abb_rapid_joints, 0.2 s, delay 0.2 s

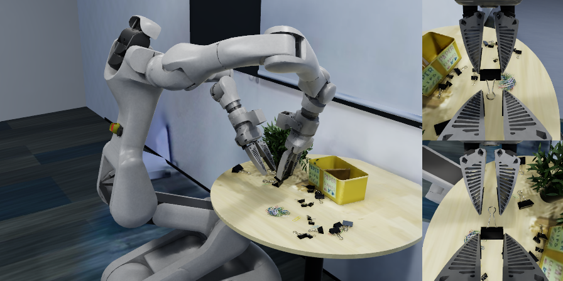R joints 59 -57 -149 -111 38 -7 55, 271 -189 126, -11 30 -95, 94 35 0, 48. L joints 13 44 70 -132 -89 60 23, 242 -124 119, 22 -61 -76, -94 -35 1, 39. Base. Camera -653 -1493 819, 41 84 -34, 90 -44 0
T_ROB_R: MoveAbsJ [59.0,-57.2,-149.5,-111.2,37.6,-6.7,55.2], vmax, fine, tool0;
T_ROB_R: g_MoveTo 48.1;
T_ROB_L: MoveAbsJ [12.6,44.4,70.0,-132.0,-88.6,59.9,23.4], vmax, fine, tool0;
T_ROB_L: g_MoveTo 38.9;
Set_base [0.0,0.0,0.0];

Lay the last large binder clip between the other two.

T_ROB_R: MoveAbsJ [59.0,-57.2,-149.5,-111.3,37.6,-6.7,55.3], vmax, fine, tool0;
T_ROB_R: g_MoveTo 45.2;
T_ROB_L: MoveAbsJ [12.9,44.9,70.3,-132.1,-86.6,59.2,22.0], vmax, fine, tool0;
T_ROB_L: g_MoveTo 6.9;
Set_base [-0.2,0.2,0.0];
